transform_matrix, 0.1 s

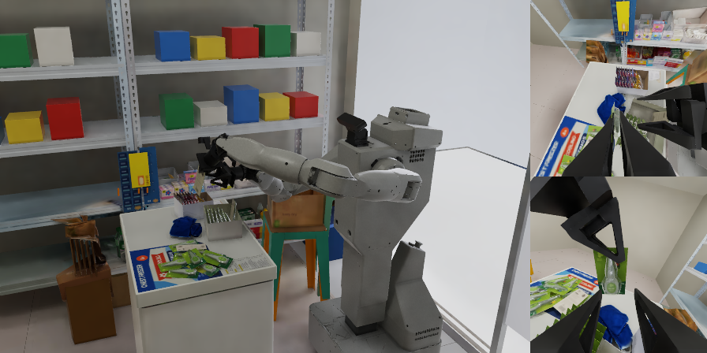R 705 -121 239, 96 26 6, 23 -92 31, 49. L 746 -94 285, 28 -70 -65, -95 -27 -11, 8. Base. Camera 1105 1663 904, -32 -88 -34, -94 34 0
right matrix: -0.142 0.231 0.962 0.705 0.287 -0.921 0.264 -0.121 0.947 0.314 0.064 0.239; gripper: 0.049
left matrix: 0.099 -0.955 0.280 0.746 -0.655 -0.274 -0.704 -0.094 0.749 -0.114 -0.653 0.285; gripper: 0.008
base: 0.000 0.000 0.000

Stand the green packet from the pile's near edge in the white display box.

right matrix: -0.130 0.222 0.966 0.699 0.314 -0.915 0.253 -0.150 0.940 0.337 0.049 0.236; gripper: 0.050
left matrix: 0.090 -0.961 0.261 0.740 -0.676 -0.251 -0.693 -0.096 0.731 -0.114 -0.672 0.279; gripper: 0.000
base: 0.000 0.000 -0.001
